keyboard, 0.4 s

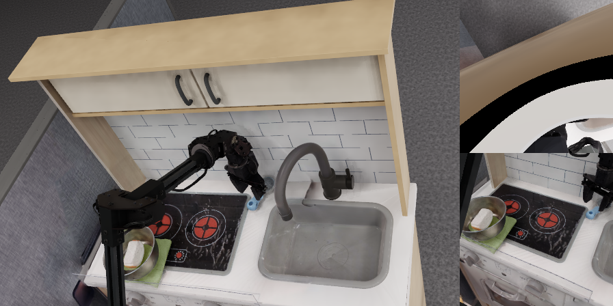R -235 849 695, 0 100 0, 79 0 -62, 38. Camera 957, -23 70 67, 95 31 0

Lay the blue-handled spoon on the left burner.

> d1 f6 s1
